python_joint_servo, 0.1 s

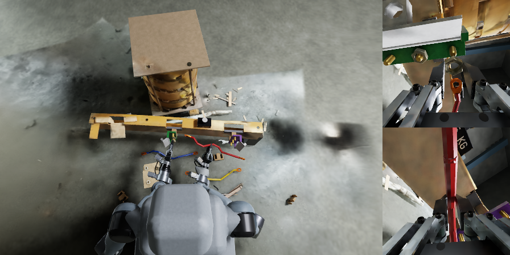R joints -70 67 -24 88 -14 -31 72, 421 -171 273, 95 -31 5, -20 -47 86, 13. L joints 88 -66 0 -108 -94 -25 14, 424 76 341, 97 -24 -1, -2 -13 99, 25. Camera 57 -22 1546, 36 -2 -93, -2 -100 1
right.servo_j([-1.221, 1.176, -0.419, 1.530, -0.246, -0.534, 1.254])
right.gripper.move(0.013)
left.servo_j([1.531, -1.147, 0.007, -1.884, -1.645, -0.428, 0.243])
left.gripper.move(0.025)

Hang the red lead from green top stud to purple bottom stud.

right.gripper.move(0.000)
left.servo_j([1.582, -1.139, 0.016, -1.907, -1.630, -0.452, 0.271])
left.gripper.move(0.011)
